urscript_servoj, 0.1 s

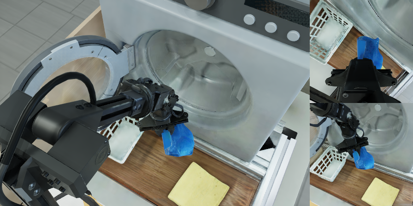R joints 0 1 41 1 35 -39, 271 1 142, 19 -2 -98, 63 -77 14, 5. Camera -6 -139 715, 47 28 -84, 51 -86 0
servoj([0.0050, 0.0182, 0.7230, 0.0257, 0.6025, -0.6886])
rq_move(231)

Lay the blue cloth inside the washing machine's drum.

servoj([-0.0116, -0.0320, 0.7095, 0.0338, 0.5769, -0.8316])
rq_move(255)
